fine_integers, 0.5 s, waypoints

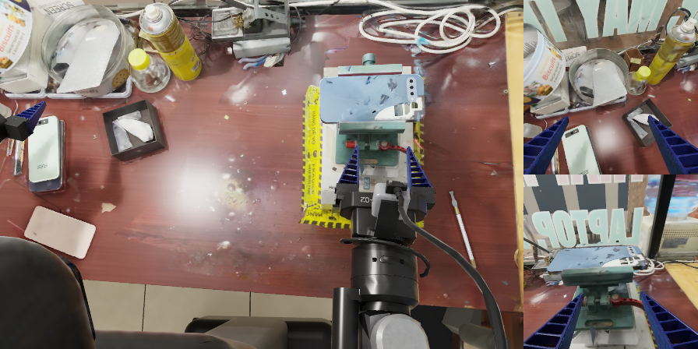R 325 -307 221, 98 -6 -16, -6 -100 0, 76. L 433 317 238, 76 -21 -61, -26 -97 2, 103. Camera 134 -203 883, 23 12 -97, 1 -99 -13
32467,-30741,22108,23647,-762,20041,7643,43345,31682,23800,26862,-3358,13138,10340

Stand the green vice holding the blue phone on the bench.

32345,-28666,21652,23667,-769,20046,8166,43345,31682,23800,26862,-3358,13138,10340
